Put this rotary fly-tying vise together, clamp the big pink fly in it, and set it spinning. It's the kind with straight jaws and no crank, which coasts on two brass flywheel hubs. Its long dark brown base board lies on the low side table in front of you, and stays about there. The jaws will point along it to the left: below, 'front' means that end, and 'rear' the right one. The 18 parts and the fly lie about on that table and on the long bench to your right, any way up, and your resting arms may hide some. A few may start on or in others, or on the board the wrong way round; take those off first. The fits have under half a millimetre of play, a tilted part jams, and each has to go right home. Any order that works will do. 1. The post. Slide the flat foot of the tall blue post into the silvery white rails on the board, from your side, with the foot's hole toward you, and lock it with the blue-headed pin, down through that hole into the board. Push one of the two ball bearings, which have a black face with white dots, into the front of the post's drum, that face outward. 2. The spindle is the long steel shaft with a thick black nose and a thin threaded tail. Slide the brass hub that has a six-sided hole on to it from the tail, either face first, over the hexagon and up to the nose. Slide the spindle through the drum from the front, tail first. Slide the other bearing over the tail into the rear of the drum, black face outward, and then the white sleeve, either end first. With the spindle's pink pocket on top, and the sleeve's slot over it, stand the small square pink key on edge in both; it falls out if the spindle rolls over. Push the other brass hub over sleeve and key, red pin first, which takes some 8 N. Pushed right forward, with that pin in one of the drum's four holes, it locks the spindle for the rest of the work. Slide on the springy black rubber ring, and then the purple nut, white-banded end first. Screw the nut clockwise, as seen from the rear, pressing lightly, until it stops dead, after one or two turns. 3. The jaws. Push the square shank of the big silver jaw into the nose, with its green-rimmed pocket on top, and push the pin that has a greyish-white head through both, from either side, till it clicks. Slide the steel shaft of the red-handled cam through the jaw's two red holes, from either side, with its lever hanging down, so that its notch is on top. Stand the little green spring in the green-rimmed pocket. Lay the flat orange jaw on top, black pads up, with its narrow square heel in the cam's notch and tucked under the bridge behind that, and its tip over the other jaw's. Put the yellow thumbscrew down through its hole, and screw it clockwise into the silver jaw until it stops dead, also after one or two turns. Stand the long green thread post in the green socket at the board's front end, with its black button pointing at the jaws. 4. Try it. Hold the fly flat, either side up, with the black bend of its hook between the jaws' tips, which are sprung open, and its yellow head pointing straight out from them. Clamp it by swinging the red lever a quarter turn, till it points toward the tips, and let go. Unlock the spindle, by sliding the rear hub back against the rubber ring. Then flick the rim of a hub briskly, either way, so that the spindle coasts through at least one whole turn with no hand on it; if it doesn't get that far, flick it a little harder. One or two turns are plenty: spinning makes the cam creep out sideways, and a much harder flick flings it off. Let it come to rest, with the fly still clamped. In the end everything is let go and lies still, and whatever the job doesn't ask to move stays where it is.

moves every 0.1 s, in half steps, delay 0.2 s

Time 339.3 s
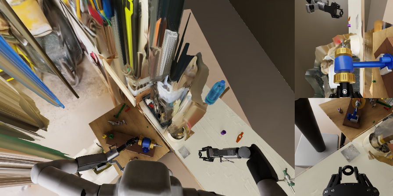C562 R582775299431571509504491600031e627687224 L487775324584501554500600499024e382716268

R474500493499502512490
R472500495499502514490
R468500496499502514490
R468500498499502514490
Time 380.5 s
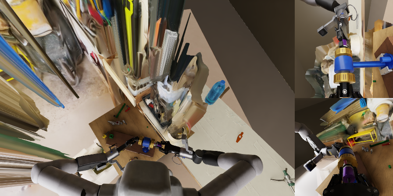C562 R516775314404500527523550584027e618709274 L487775324584500554500600500024e382716268

R500504500449500513490e512514469
R500502500470500508490e513514471
R502502500492502502490
hold
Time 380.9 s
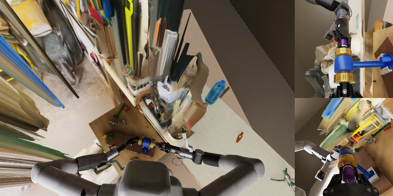C562 R516775314403501526517577561027e619710271 L487775324584500554500600500024e382716268

hold
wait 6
R500504500478502505490
R500504500456502510490
R500502500449500513490
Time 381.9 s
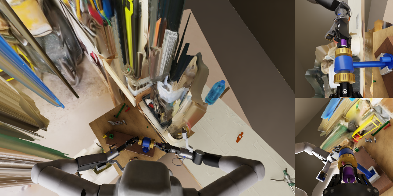C562 R516775314404500527516580557027e620711270 L487775324584500554500600500024e382716268

R500502500449500513490
R500502500451500513490e505506486
R500502500451500513490e505508484
R500502502451502515490
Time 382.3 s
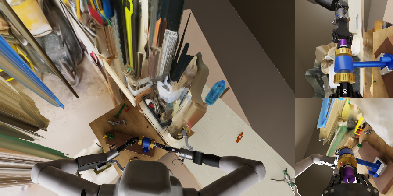C562 R516775314404501527507597524027e620710269 L487775324584500554500600500024e382716268

R500502502451502513490
R500504500472500507490
R500502500494500500490
hold
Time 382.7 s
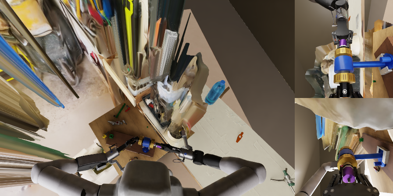C562 R516775314404500527497599490027e621711267 L487775324584500554500600500024e382716268

hold
hold
hold
R500502500500500498520
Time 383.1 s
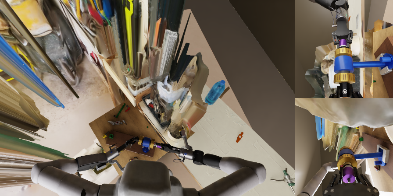C562 R516775314404500527497599489027e621711267 L487775324584500554500600500024e382716268

R500502500500500498520
R502502500500500500517
R504498502502500502505
R506502502539500488500
R504504500577500476500e505510484
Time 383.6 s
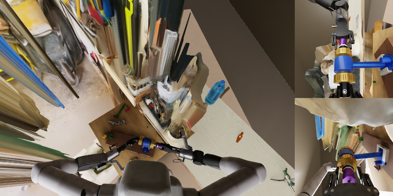C562 R516775313404500527497599489045e621711267 L487775324584501554500600499024e382716268

R504500502587500476500e503510484
R504502502587502476500
R504504502589500475500
R504502502589500475500
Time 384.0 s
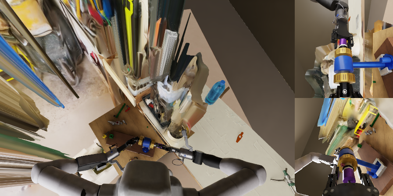C562 R516775313404501526512590541046e621712266 L487775324584501554500600499024e382716268

R504504502587500476500
R504504500587500476500
R504504500587500476500
R502502502589500475500
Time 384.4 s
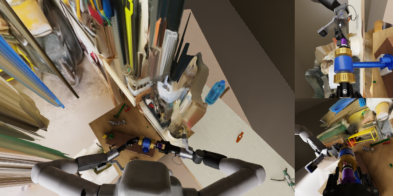C562 R516775314404501526524542588046e620713266 L487775324584501554500600499024e382716268

R502500502589500475500
R504500504593502475500
R506498504601502475500e508524460
R508500502609502472500e508522458
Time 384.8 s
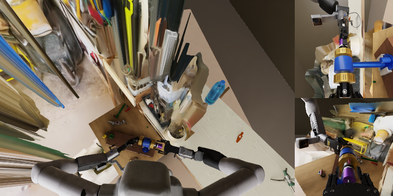C562 R515775313403501526525480595046e620715266 L487775324584501554500600499024e382716268

R508498502615502470500e508518462
R508496502621500468500e506512468
R506492500623498470500
R504492498619498470500
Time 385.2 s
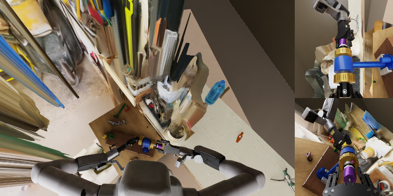C562 R516776314404502527516427566046e621718261 L487775324584501554500600500024e382716268

R504494496571498482500
R504496498516500497500
R504502500
R504502500
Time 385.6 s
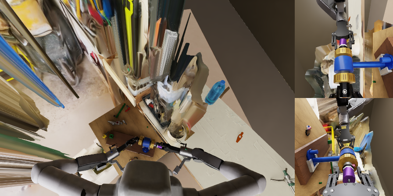C562 R516775314404501527502401511046e622718258 L487775324584501554500600500024e382716268

R504502500
R504502500
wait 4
R504502498500500500487
R506502496500500500487
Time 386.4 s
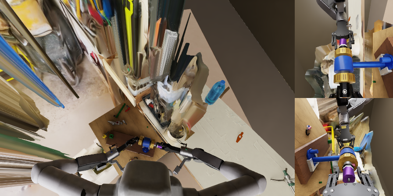C562 R516775314404501527502401511046e622718258 L487775324584501554500600500024e382716268

R506502496500500500491
R504502496498500500465
R502502498498500500467
R500502498500500500475
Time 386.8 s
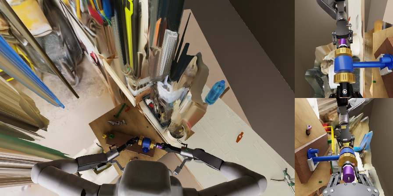C562 R517775313404501527502401511030e622718257 L487775324584501554500600500024e382716268

R500502498500500500474
R500500500500500500474
R498502500
R494502500
R496502500476500505490
R496500500453500512490
R498500498447500515490
R498502498449500515490
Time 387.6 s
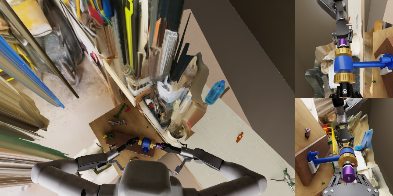C562 R517775313404501527506403523027e622718258 L487775324584501554500600500024e382716268

R498502500449500515490
R498500500447498515490
R498500500447498515490
R498500500449500515490
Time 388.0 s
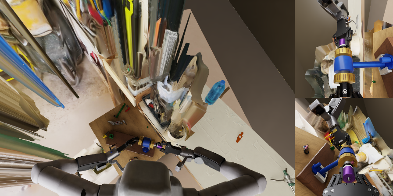C562 R517775313404501528517421559027e622718258 L487775324584501554500600499024e382716268

R498500500449500515490
R498500500449500515490
R498500500449498515490
R498500500447498515490
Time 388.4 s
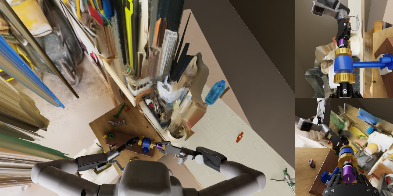C562 R517775313404500528524453585027e621717261 L487775324584501554500600499024e382716268

R498500500447498513490
R498500500449500513490
R500500500449500515490
R500500500449500515490
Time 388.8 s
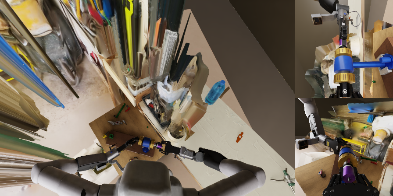C562 R517775313404501527527493596027e621715264 L487775324584501554500600499024e382716268

R498500500449498515490e502502494
R498500500447500515490e504502492
R500500500445502515490
R500500500447500515490
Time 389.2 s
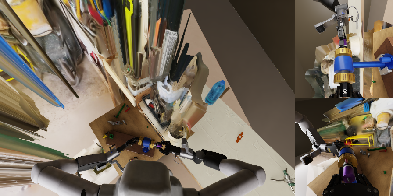C562 R517775313404500527525533591027e621714265 L487775324584501554500600500024e382716268

R500500500447500515490
R500500500447500515490
R500500500447500515490
R500500500447500515490
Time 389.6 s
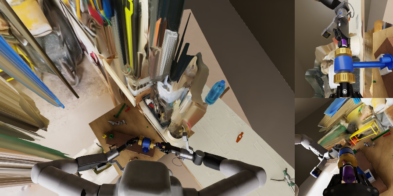C562 R516775313404500527520569569027e621714264 L487775324584501554500600500024e382716268

R500500500447500515490
R500500502449500515490
R500502502447500515490
R500502500447500515490
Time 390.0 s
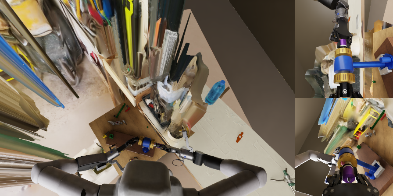C562 R516775313404500527511593536027e621713264 L487775324584501554500600500024e382716268

R500502500447500515490
R500502502447500513490
R500502502470500508490
R500502500494500500490
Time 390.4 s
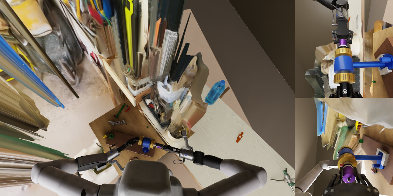C562 R516775313404500527499600496027e621713264 L487775324584501554500600499024e382716268

hold
hold
R500502500500500500518
R500502500500500500518
R500502500500500500516
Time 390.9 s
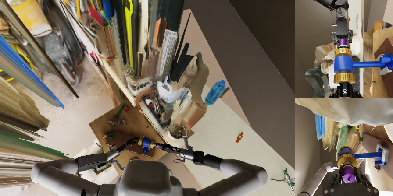C562 R517775313404500527497599489027e622713264 L487775324584501554500600499024e382716268

hold
hold
hold
hold
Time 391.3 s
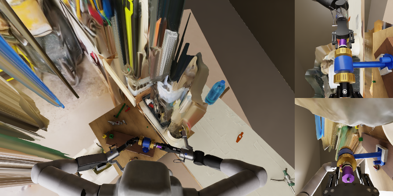C562 R517775313404501527498599489044e621713264 L487775324584501554500600499024e382716268

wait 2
R500500500538498490500
R500500500577498478500
R500498502587500476500
R500496502587500476500
R500498500589500475500
R502498502589500477500
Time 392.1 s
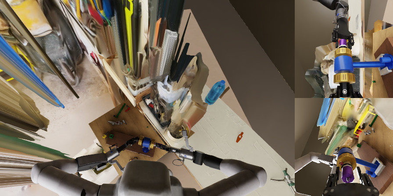C562 R517776313404501526512590541044e621713264 L487775324584501554500600499024e382716268

R502498502589500475500
R500500502587500476500
R500498502587500478500
R500498504587500476500
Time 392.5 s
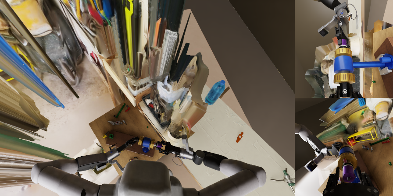C562 R517775313404501527525541588044e621714264 L487775324584501554500600499024e382716268

R500498504589500475500
R502496506593500477500
R504496506599500475500e506522466
R504496504605500473500e506522462
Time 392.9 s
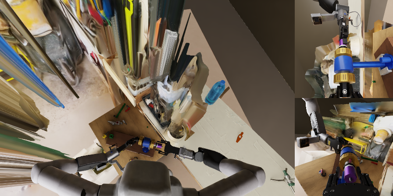C562 R516776312403502526525479595044e621715264 L487775324584501554500600499024e382716268

R506496506613502472500e506518464
R504494504617502472500
R504490502619500472500
R502488498617498472500
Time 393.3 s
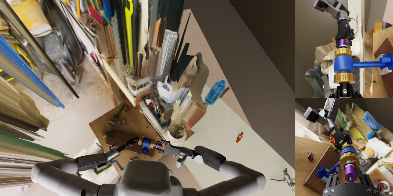C562 R516777313404503526516426565044e621718259 L487775324584501554500600499024e382716268

R502488498569498484500
R502492502516500497500
R502496502
hold
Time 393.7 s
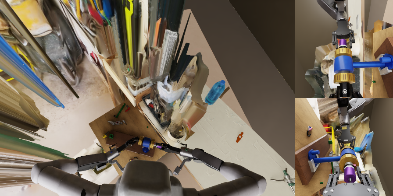C562 R516776313404501526502401512044e622719257 L487775324584501554500600499024e382716268

hold
hold
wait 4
R500500502506500500489
R500500502512500497489
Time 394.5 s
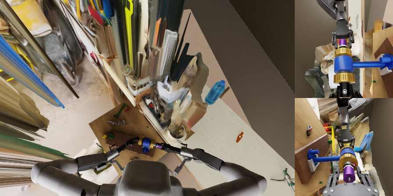C562 R517775313404501527502401511044e622719257 L487775324584501554500600499024e382716268

R500500502506500498460
R498498500500500500466
R500500498500500500474
R500502498500500500474
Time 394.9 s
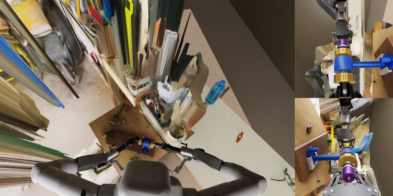C562 R517775313404501527501400506027e622719257 L487775324584501554500600499024e382716268

R500500498500500500474
R498500498
hold
R498500498476500507490
R498500498455500512490
R498500498449500515490
R498500498449500517490
R498500498449500517490
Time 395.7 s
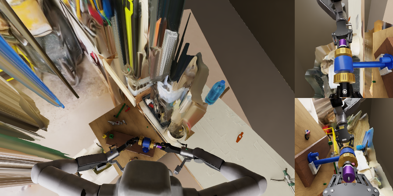C562 R517775313404501527506404527027e622718257 L487775324584501554500600499024e382716268

R498500498449500515490
R498500498449500515490
R498500498449500515490
R496502496449498515490
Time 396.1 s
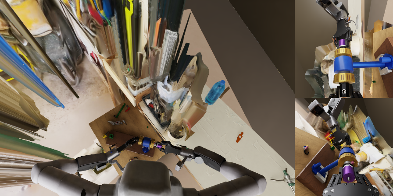C562 R517775314404501528517422561029e622718258 L487775324584501554500600499025e382716268

R496500496451498515490
R498500498451498515490
R498500498449500515490
R498500498451500515490
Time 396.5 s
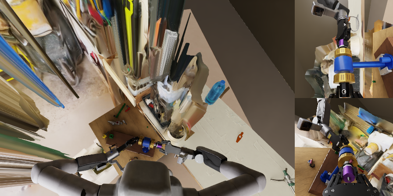C562 R517775314404501527524453585027e622717260 L487775324584501554500600499025e382716268

R498500496451500515490
R498500498449498515490
R496500498449498515490
R496500498451500515490
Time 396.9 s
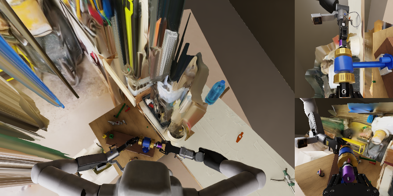C562 R517775314404501528527491596029e621716263 L487775324584501554500600499025e382716268

R496498498449500515490
R498498498449500515490
R498498498451500515474
R498498500451500515474
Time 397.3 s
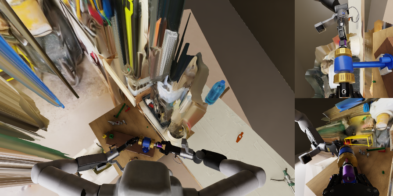C562 R517775313404501527526531591027e621714264 L487775324584501554500600500025e382716268

R498498500449500515474
R498498500470500510490
R498498500492500502490
hold
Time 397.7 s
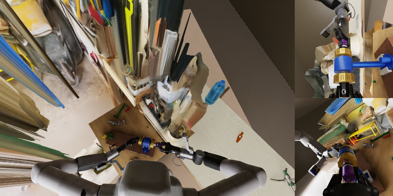C562 R517775313404501527522562575028e621714264 L487775324584501554500600500025e382716268

hold
R498500500500500502517 L500500500500500500516
R500500500500500502517 L498500500500500500516
R500500500500500500514 L498500500500500500513
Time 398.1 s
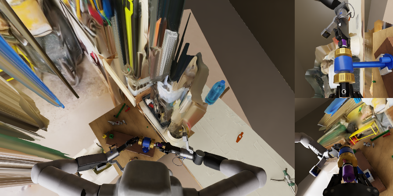C562 R517775313404501527521564574029e621714264 L487775324584500554500600500026e382716268

L498508498
L498510498
L496510498
L496510498
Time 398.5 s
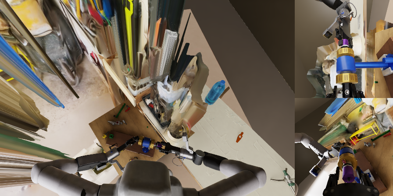C562 R516775313404501527521564574044e621714264 L487773324584499554501600500039e382716268

L496510498
L498510498
L498510498
L498508500
L496508500
L496508498
L498508498
L498508498
L498508498
L498508498
R512500497 L486510493
R522500495 L475508487
R530502492 L469506486496498502500
R530502490 L471506485
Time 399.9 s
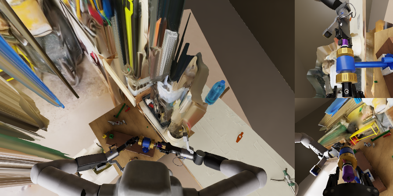C562 R518775313404501527521563574044e622714263 L486773323584499554501600500039e382715267

R530502490 L471506483
R530502490 L469508490492498504500
R530504490 L468508496488494509500
R530504490 L466504502488492509500
